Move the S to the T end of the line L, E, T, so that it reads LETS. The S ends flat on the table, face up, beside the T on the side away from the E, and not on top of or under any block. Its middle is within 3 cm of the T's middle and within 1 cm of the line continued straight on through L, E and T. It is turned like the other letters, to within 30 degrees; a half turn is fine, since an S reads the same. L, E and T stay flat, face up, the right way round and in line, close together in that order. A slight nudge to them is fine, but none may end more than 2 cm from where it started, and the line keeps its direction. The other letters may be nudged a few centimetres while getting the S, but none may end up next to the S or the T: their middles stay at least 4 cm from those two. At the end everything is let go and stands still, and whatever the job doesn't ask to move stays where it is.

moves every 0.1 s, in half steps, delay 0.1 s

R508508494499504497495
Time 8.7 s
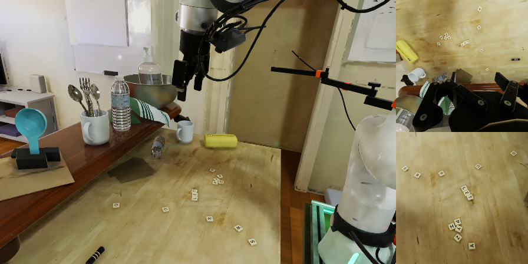C522 R497543411493598516456512411088e615470367

R517518486497508497495
R542544467490520491492
R562564448486530485500
R591592424481540481491
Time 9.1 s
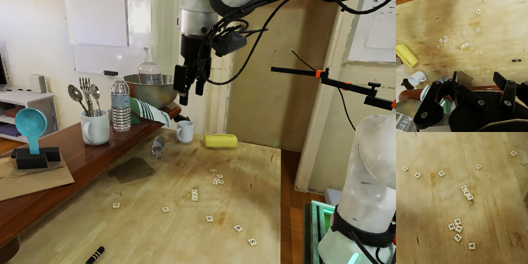C522 R499546410497599514452511413081e615470367

R608608408477546480495
R623620400474550481492
R628624400472550481500
R629628402470552482492
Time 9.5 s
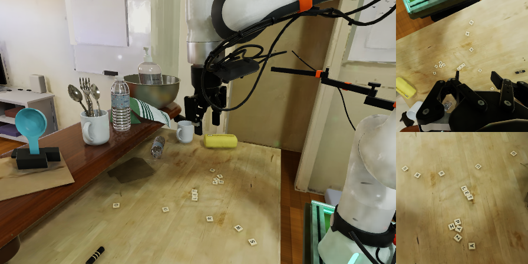C522 R512563398510600501436507424072e617471366

R625632403469552484495
R615638408469552486491
R607644414468552490500
R590644426469550492492
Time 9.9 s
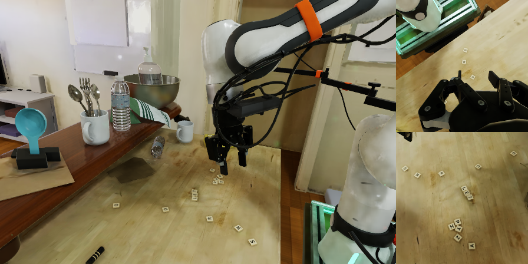C522 R530584383519596481419504441063e621471364

R580642433469546492500
R559630447475538494491
R540620458478532495500
R521602473484520499491
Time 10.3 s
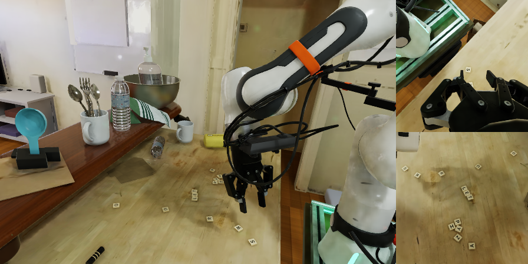C522 R543607373517591461408501461052e617471367

R507588483490512499500
R499566491494506500492
R494552494
R491534495497502501491
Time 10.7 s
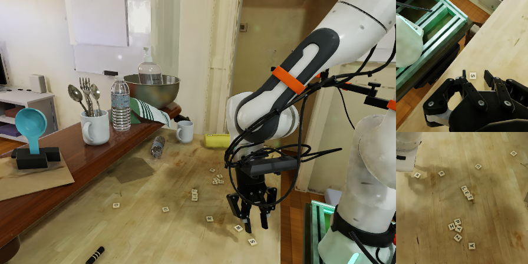C522 R545617372516589458406501466045e609470371

R489520494497502503495
R489510494
R487504496
R489500496
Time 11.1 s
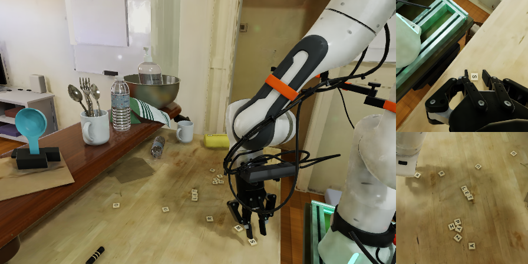C522 R546621372516589457406501466038e604470373

R489500496
R489500496
R489500496
R489500496
R489500496
R490500497
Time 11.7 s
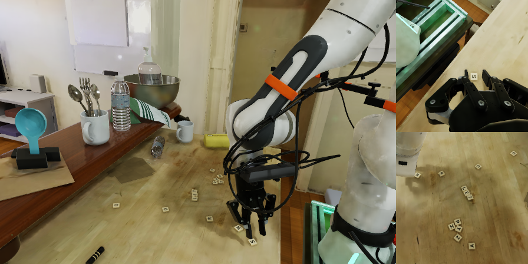C522 R545621371515589456406500467038e604470373

R492500498
R494500498
hold
hold
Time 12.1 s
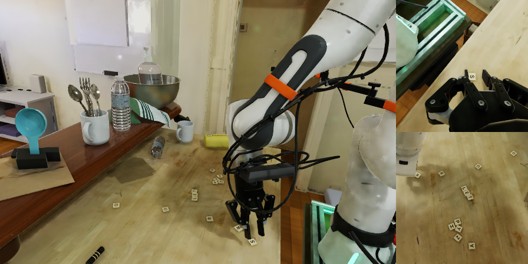C522 R544621371514589456406499467038e604470373

hold
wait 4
R504506501
R504512499500498500500
R504514499
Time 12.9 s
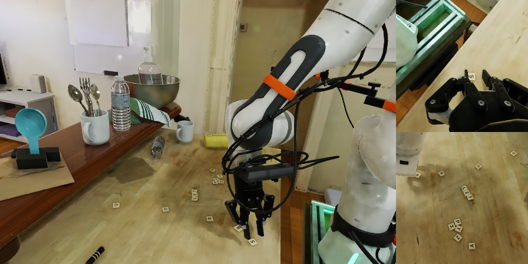C522 R544621371514589456406499467038e603470374

R507516498
R507516498
R507516498
R505518497
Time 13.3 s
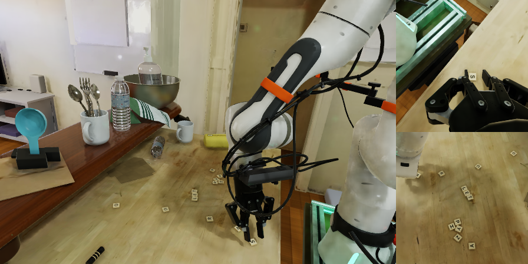C522 R544623371515589456406499466038e601470374

R504516499
R504516499
R504514499
R503512499
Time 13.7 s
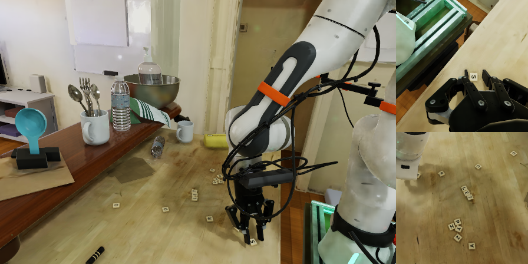C522 R545625371515589456406499466038e598471375

R503510499
R501510498
R501510498
R501510498
